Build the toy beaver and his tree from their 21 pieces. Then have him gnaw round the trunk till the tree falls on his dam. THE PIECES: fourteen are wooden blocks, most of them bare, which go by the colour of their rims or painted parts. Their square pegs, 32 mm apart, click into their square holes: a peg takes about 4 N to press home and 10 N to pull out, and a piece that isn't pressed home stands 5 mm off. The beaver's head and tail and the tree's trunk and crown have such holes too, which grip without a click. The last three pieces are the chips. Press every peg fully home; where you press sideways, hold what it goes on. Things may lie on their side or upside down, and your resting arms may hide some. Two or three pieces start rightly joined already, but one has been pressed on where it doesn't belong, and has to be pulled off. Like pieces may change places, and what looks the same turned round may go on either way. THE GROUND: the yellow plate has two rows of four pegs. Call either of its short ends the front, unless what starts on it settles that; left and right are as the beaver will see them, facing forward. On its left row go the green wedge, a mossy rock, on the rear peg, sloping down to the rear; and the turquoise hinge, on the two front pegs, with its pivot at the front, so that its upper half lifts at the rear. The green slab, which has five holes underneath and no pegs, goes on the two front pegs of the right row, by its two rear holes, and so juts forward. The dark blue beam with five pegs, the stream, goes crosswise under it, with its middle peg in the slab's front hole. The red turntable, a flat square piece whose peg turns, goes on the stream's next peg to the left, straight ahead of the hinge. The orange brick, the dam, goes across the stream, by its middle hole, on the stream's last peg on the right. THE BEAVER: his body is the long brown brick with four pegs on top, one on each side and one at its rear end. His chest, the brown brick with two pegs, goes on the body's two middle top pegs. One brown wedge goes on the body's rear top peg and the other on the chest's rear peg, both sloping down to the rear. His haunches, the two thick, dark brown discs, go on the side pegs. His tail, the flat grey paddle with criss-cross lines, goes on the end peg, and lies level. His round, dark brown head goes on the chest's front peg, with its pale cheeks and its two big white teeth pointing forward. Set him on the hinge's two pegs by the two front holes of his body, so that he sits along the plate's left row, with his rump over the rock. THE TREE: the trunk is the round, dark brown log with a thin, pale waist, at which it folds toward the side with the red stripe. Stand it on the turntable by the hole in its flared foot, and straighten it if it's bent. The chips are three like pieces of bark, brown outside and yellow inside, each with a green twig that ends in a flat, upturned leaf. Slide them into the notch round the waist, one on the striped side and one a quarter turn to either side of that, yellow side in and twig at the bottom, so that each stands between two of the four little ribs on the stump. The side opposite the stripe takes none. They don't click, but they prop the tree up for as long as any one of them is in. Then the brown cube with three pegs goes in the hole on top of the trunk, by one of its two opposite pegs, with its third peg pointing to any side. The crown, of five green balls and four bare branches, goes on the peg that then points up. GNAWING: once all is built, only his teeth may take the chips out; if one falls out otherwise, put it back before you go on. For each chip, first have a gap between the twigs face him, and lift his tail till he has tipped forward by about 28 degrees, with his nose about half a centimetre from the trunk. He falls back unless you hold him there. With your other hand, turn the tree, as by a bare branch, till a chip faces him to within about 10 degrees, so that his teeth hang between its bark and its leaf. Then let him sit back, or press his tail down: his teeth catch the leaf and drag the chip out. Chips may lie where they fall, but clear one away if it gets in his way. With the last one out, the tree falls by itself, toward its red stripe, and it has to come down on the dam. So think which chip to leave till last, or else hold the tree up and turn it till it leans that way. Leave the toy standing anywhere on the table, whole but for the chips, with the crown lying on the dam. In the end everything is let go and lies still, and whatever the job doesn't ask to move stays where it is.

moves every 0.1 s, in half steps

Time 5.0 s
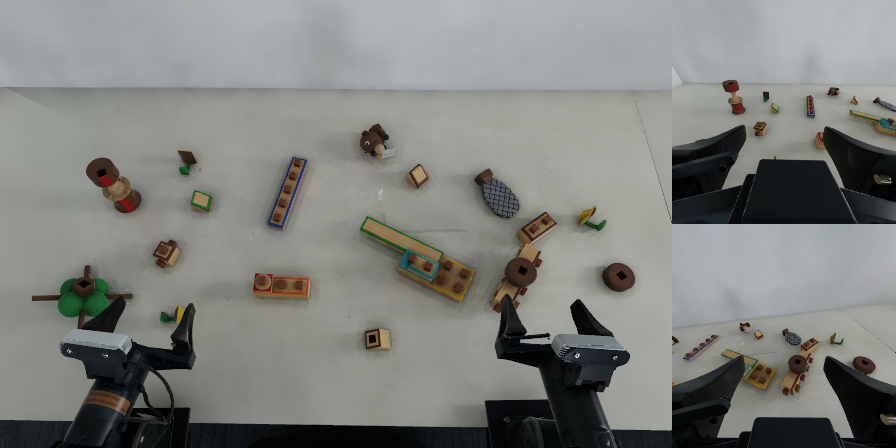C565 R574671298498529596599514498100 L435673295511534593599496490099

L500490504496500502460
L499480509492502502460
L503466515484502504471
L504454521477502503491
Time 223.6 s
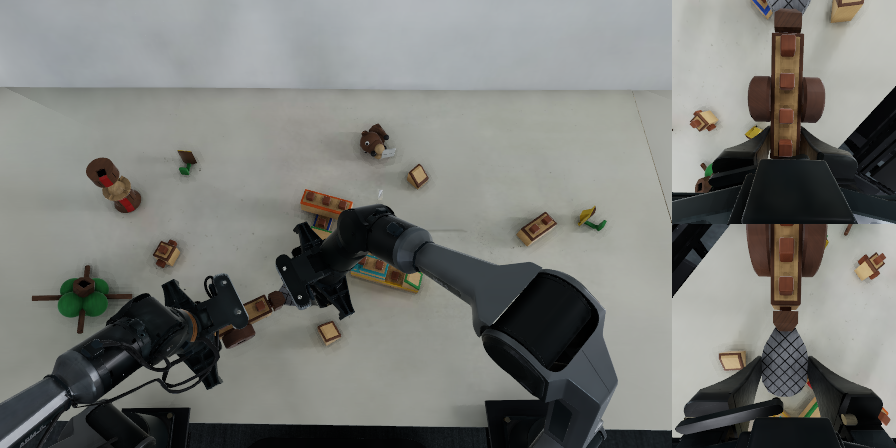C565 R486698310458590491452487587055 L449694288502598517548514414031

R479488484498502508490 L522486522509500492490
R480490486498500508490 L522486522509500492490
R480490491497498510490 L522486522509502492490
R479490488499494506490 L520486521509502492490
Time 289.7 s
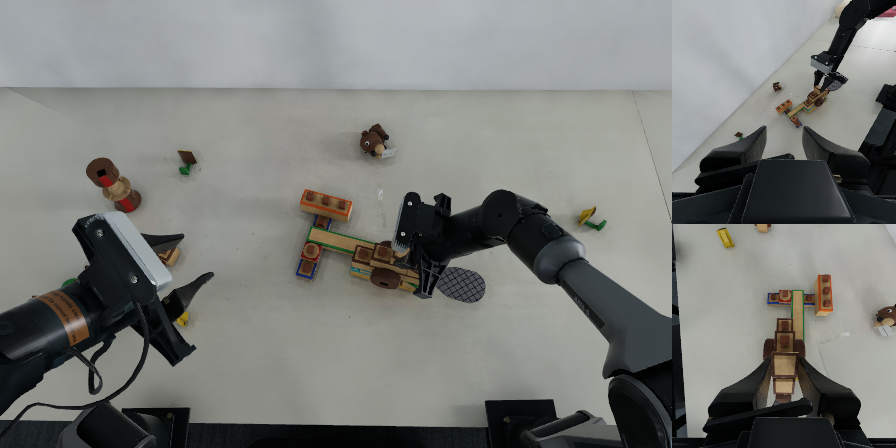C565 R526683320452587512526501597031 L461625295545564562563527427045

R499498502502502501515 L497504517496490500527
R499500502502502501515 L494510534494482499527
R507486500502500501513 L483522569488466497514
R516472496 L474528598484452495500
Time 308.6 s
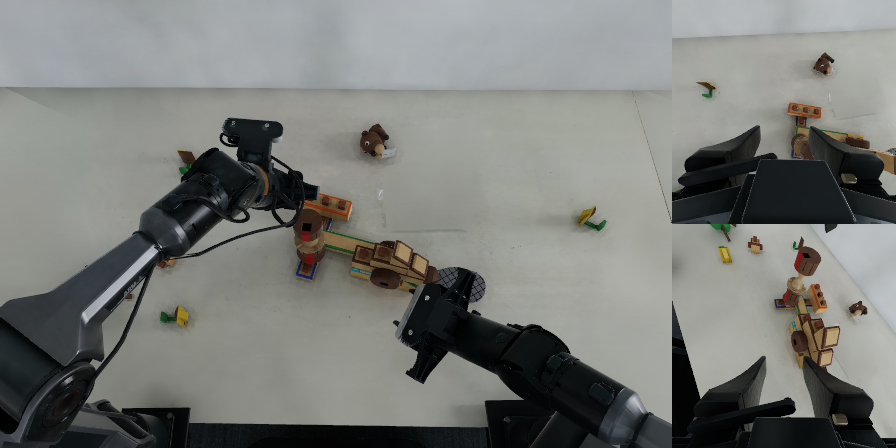C565 R527679296452575545547479586045 L473669344512588546599494486061

L370542617512506500500
L361546602513502501500
L351552590512498503500
L344562570510496506500
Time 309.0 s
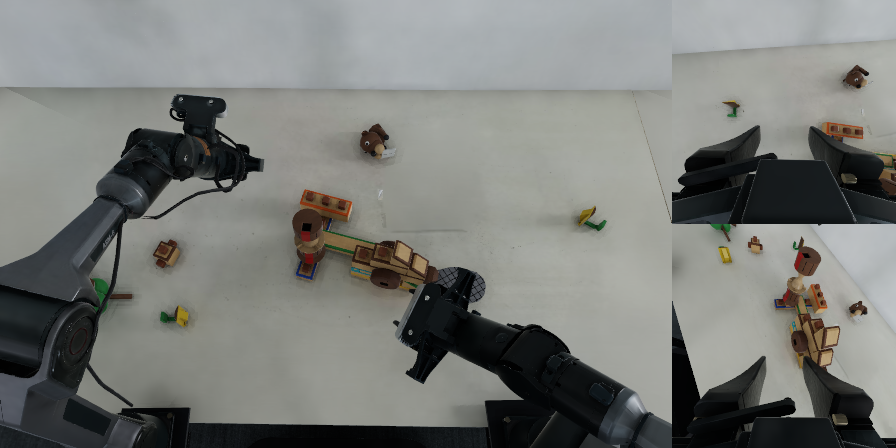C565 R527679296452575545547479586045 L451677360512586550599495484061

L341572556507492508500
L351582539504490509500
L358590527501490510500
L396592521498492508500
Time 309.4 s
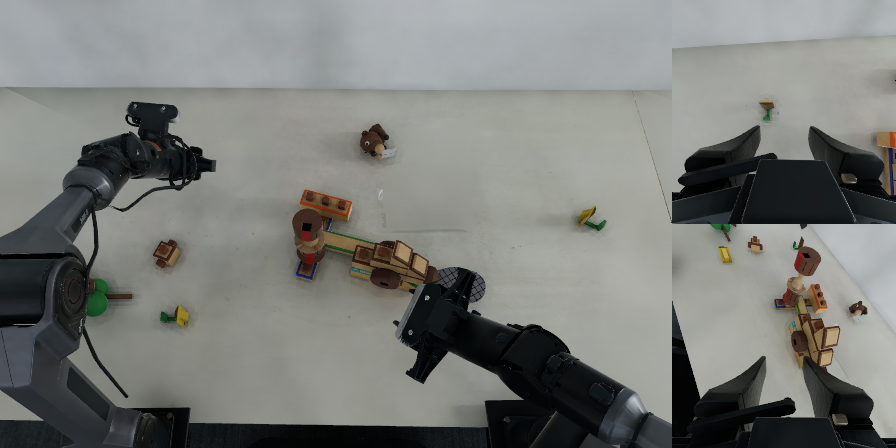C565 R527679296452575545547479586045 L428690366507586551599499488061

L427592518497494505500
L461572519
L484552521
L488526516
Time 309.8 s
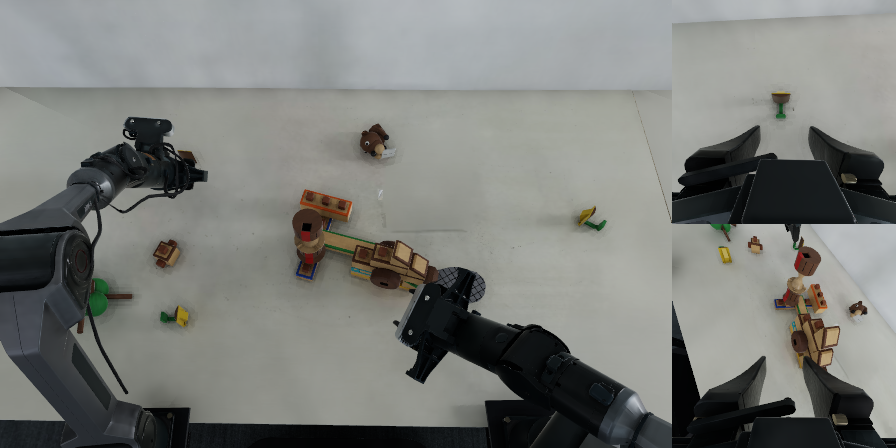C565 R527679296452575545547479586045 L423703367506588548599499490061

L489508515
L490498513
L490496513
L490496513
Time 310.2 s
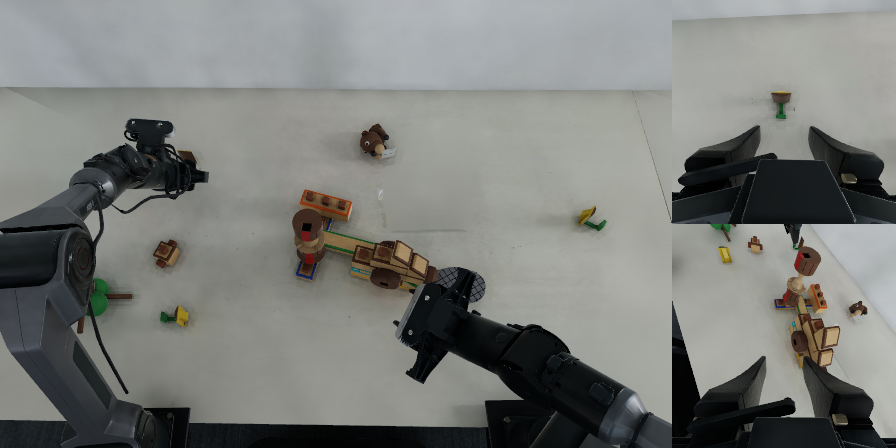C565 R527679296452575545547479586045 L423703368506587548600499490061

L490496513
L491498508
L493498505
L495500501
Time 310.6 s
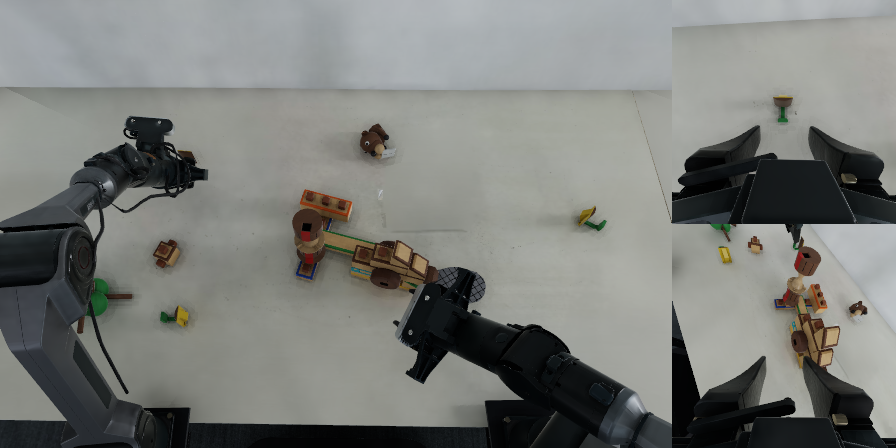C565 R527679296452575545547479586045 L422703369505587550600500490061

hold
hold
L497510505500500500479
L494520510500500500479
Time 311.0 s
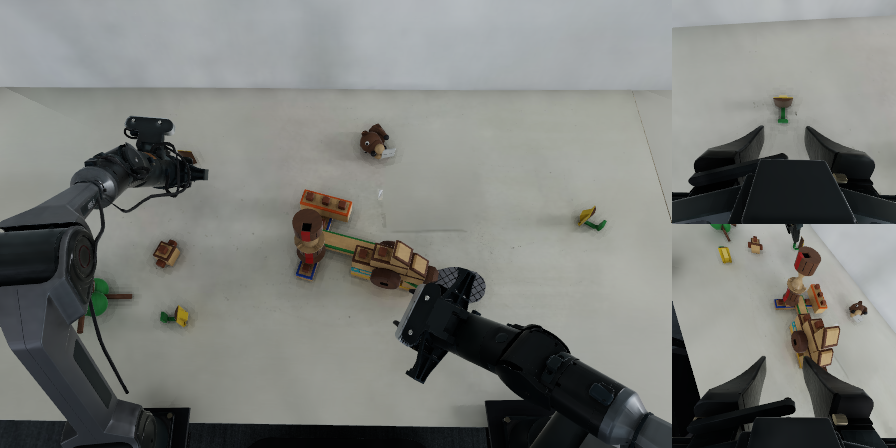C565 R527679296452575545547479586045 L422704369505587550600500490046

L495530516500500500489
L499534518
L501532519
L502528517
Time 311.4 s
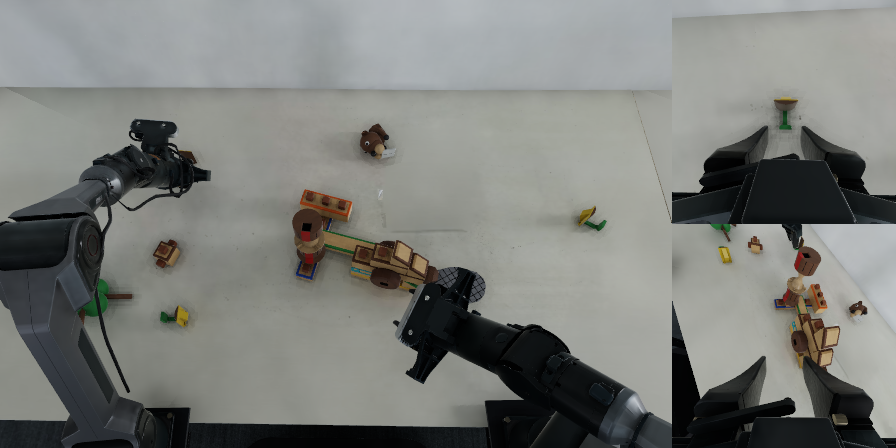C565 R527679296452575545547479586045 L422710372505587550600500491040

L501520514
L500516512
L500508507
L501502503
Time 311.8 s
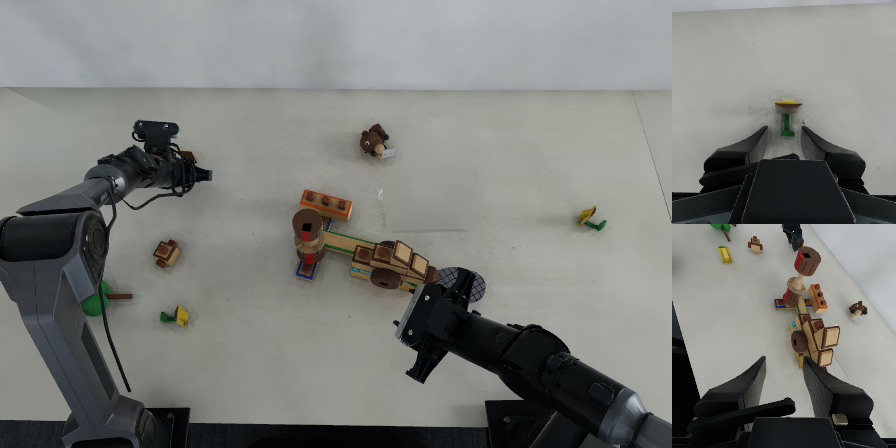C565 R527679296452575545547479586045 L421712374505587550600500491040

hold
hold
L502500501500500500460
L502500501500500500460
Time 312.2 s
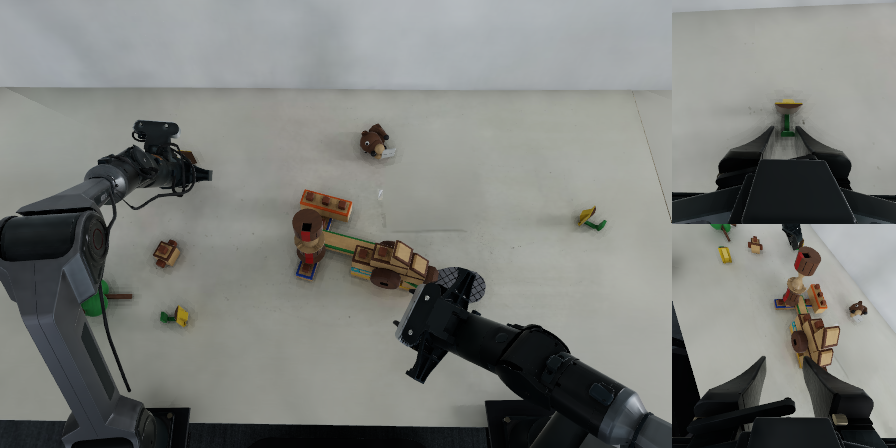C565 R527679296452575545547479586045 L421712374505587550600500491020

L502500501500500500476
L502500501500500500485
L502500501500500500485
L503500499500500500485
L503500499
hold
